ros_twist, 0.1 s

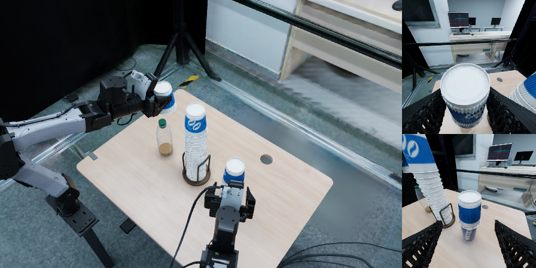R 328 -126 207, 85 49 -19, 50 -87 0, 93. L 411 227 311, 96 -17 -23, -17 -99 0, 60. Camera -97 -363 1026, 49 41 -77, 65 -76 1

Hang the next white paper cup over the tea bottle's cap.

right_twist: {linear: {x: 0.000, y: 0.000, z: 0.000}, angular: {x: 0.00, y: 0.00, z: 0.00}}
right_gripper: {position: 0.093}
left_twist: {linear: {x: -0.003, y: 0.014, z: -0.065}, angular: {x: 0.00, y: 0.00, z: 0.00}}
left_gripper: {position: 0.058}
